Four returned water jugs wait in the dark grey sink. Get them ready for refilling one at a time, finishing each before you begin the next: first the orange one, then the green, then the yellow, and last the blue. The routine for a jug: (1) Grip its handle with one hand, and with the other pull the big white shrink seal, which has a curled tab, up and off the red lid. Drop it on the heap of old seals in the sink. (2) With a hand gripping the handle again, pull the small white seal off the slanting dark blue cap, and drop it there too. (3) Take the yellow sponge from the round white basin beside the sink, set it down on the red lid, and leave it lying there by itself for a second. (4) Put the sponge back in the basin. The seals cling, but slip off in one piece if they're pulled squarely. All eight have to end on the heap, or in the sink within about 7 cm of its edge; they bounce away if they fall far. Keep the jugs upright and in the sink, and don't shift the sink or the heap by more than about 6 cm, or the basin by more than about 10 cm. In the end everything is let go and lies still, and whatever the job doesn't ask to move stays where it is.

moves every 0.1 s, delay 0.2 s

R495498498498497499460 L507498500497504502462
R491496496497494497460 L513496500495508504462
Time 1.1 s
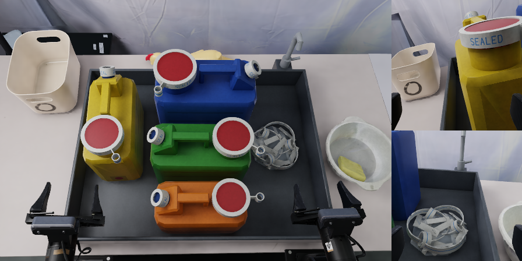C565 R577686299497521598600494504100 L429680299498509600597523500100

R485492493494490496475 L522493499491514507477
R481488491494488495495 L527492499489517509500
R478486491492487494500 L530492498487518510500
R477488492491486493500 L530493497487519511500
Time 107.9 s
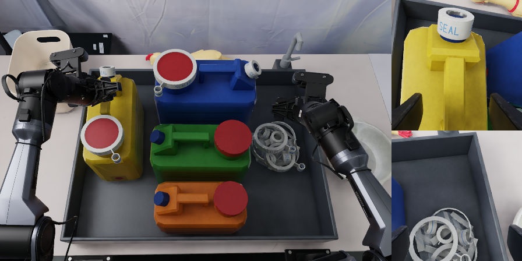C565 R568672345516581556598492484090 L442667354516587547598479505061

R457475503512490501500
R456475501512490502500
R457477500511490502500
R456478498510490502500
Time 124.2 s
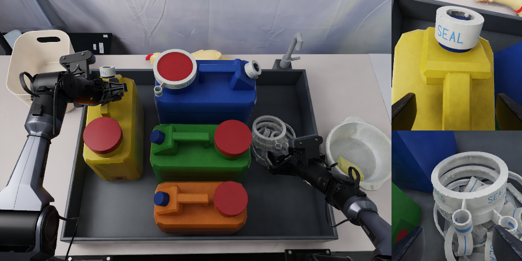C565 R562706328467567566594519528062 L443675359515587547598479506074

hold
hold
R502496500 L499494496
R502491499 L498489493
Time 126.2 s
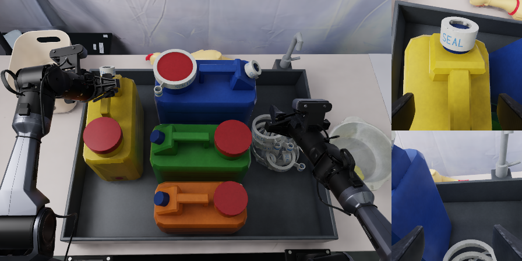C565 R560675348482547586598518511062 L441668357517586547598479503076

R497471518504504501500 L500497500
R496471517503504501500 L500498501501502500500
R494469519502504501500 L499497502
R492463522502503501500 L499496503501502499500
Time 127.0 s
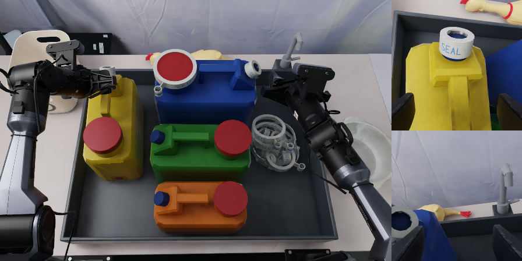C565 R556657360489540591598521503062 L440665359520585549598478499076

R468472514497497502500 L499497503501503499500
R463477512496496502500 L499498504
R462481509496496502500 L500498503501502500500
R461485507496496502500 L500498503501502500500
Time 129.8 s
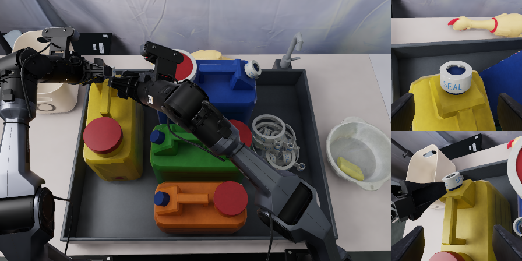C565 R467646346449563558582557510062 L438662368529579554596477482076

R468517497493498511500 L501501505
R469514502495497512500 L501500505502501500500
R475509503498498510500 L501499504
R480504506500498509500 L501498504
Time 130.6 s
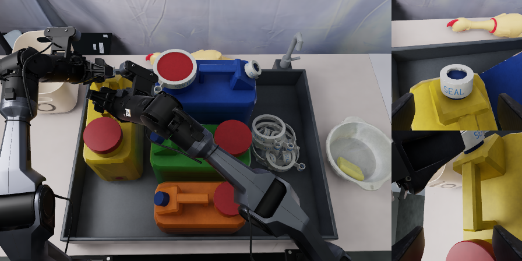C565 R449660342437563545572570502062 L438664369530578555595477480076

R493498509501500505500 L501498503
R494497509502500506500 L501498503
R495496510502500506500 L501499503
R496494510502500505500 L501499502
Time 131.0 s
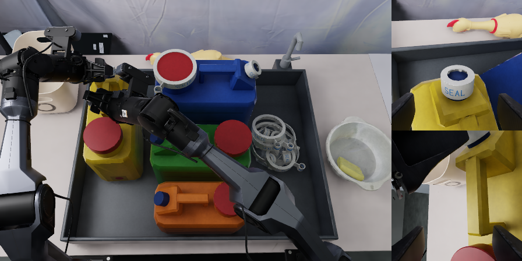C565 R446663343434561544569573502062 L438664370530578555595477480076

R499491508503500504500 L501499501
R500491507503501503500 L501500500
R502491506503501502500
R502489506503501502500
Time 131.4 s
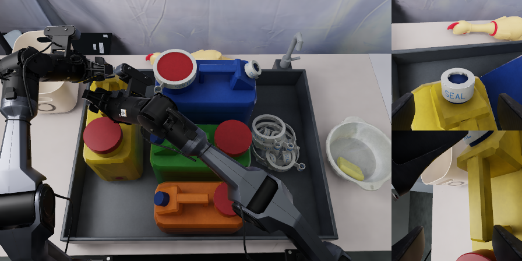C565 R444664344432560543566575501062 L438663370530577556595477480076

R502489506503501502500
R502490506503501502500
R502493505
R502495504
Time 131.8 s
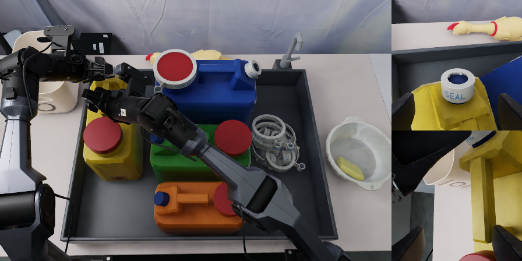C565 R444664344432559543566576501062 L438663370530577556595477480076

R501495503
R501497501
R500498500
hold
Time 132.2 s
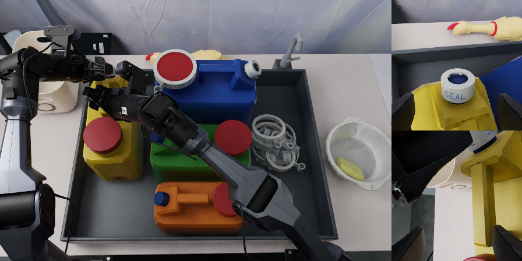C565 R444663345432558545565576502062 L438663370530577556595477480076

hold
hold
hold
hold
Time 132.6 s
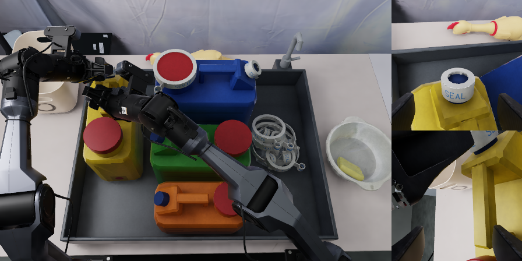C565 R444663346432557545565576502062 L438664370530577556595477480076

hold
hold
hold
hold
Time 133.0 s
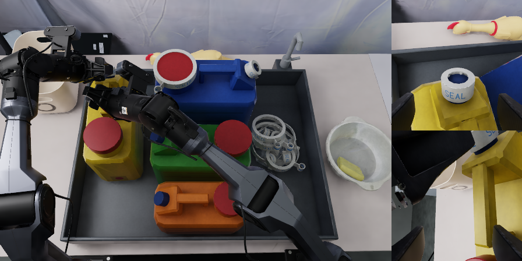C565 R444663346432557545565576502062 L438664370530577556595477480076

R498507504 L503506505
R496513507 L506511509
R495519510 L508516513501500500500
R494525511 L508519513
R494527510 L507518512
R495522506 L505513508
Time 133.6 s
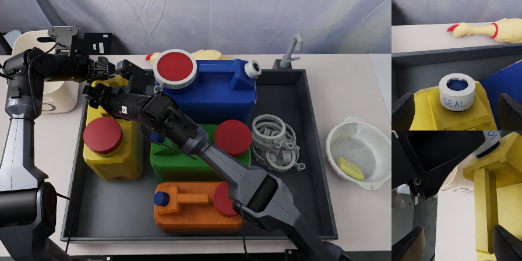C565 R444664347431556546564577503062 L439666373530577557595477480076

R496519505 L505510507
R496516505 L504509506
R496516505 L505510506
R497516505 L504510506
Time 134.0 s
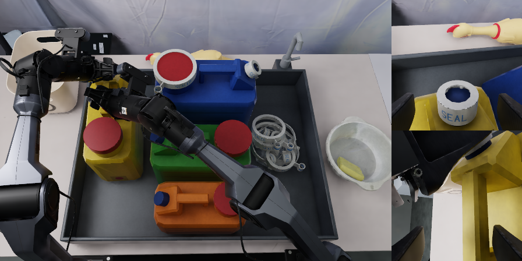C565 R443669349432557546565576503062 L441670375530577557595477480076

R496514505 L505510506
R496513505 L504510506
R497512503 L504508505
R498509502 L503505503
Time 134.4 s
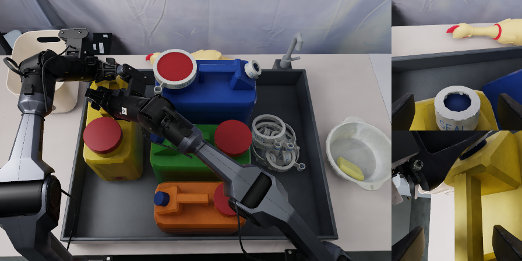C565 R442672351432557546565576503062 L442672377530577557595478480076

R498505501 L502503502
R498505501 L501502501
R499505501 L501502501
R499506500 L501502501
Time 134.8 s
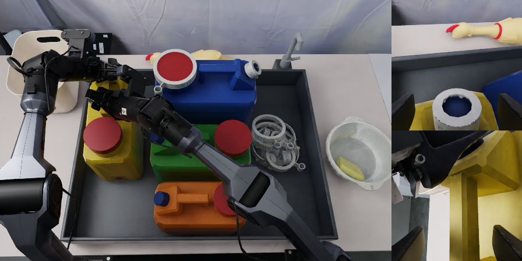C565 R442673351432557546565576503062 L442673378530577557595477480076

R499506500 L501502501
R500505500
R500504500
hold
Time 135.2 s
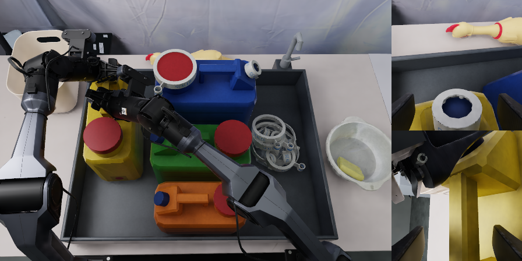C565 R442673351431557546565576503062 L442674378530577556595477480076

hold
hold
hold
hold
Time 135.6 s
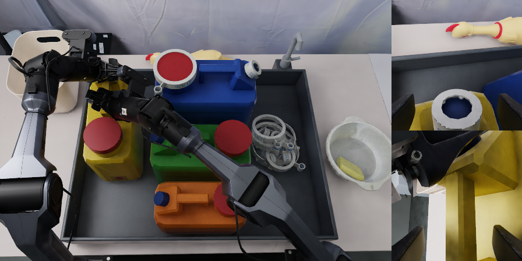C565 R442674351432557545565576502062 L443674378530577556595477480076

hold
hold
hold
R500498500501500501460 L500499500500501499460
R500499500501500501460 L500499500500501499460
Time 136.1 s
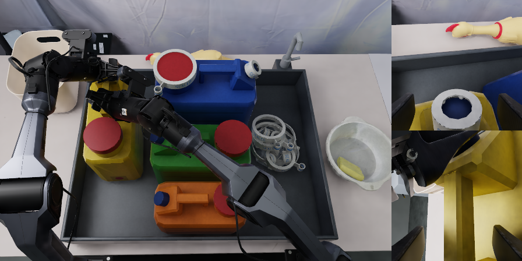C565 R442675351432558545565576502062 L443674378530577556595477480076

R500498500501500500460 L500499500500501500460
R500495499500500500472 L499500499500501500460
R501497499500500500476 L499500499500500500461
R501497499500500500476 L500500499500500500461
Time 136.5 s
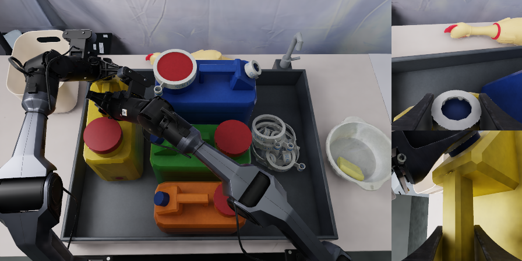C565 R441675352431557545565576503025 L443674378531577556595477480040

R501498499500500500476 L500500499500500500461
R501498499 L500496502
R501498499 L500493506
R501498499 L500490508
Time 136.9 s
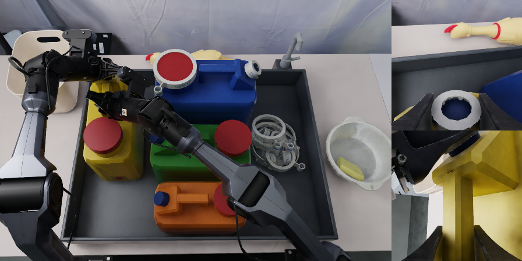C565 R441675352431557545565576503025 L443674378531577556595477479040

R500498499 L499487509
R499498498 L497486510
R498498497 L497484511503498501490
R498498497 L496482512505498501490
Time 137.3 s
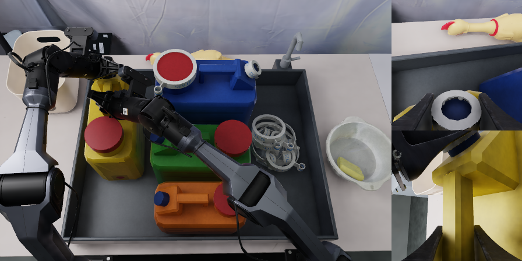C565 R442675352432557546565576502025 L444674379533579553594476478040

R498498497 L496480513506497501490
R498498498 L495481512506497500490
R499499498 L495483511506497500490
L496487507504498500490
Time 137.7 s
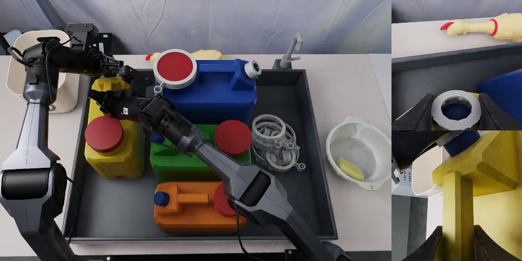C565 R442675352432557546565576502025 L444673380533579551594476478040

L496495503
L496499502
L496501501
L496501501
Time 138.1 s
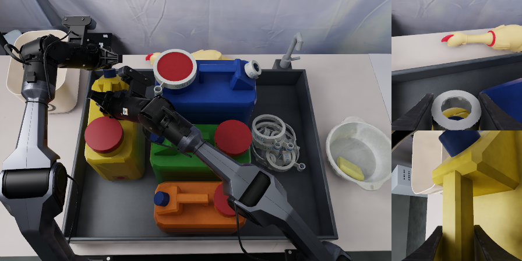C565 R442675352432558545565576502025 L444668383532577556595477477040

L496500501
L497501501
L498500501
hold
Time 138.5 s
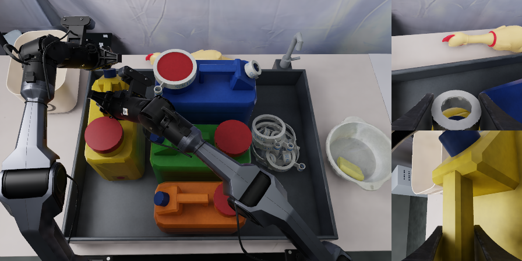C565 R442675352432558545565576502025 L443668383532577556595476478040

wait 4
R499499501500500500538
R499499501500500500538
R500500500500500500530
R501509500499500498510
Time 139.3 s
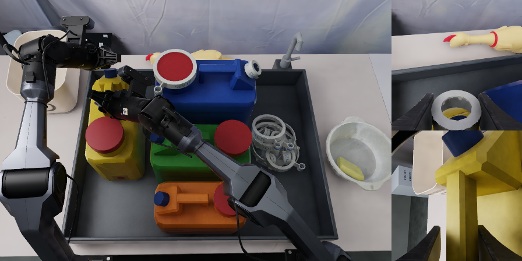C565 R442674352431556546564577502042 L443668383532577556595477478040

R501512500499500497500
R501507501
R501505501
R503496497
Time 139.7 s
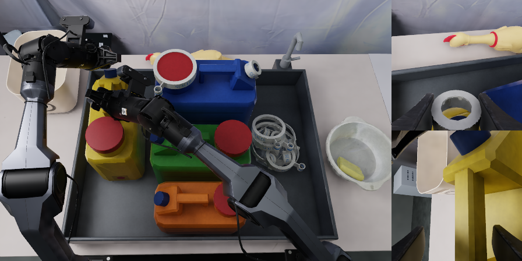C565 R441673351431556545564577502061 L443668383532577556595477478040

R506487493
R510476489 L502498500501501503490
R513466485500502499500 L504496500503502505490
R519460487500503499500 L508493499505504508490
R524459490500504499500 L512490498506505510490
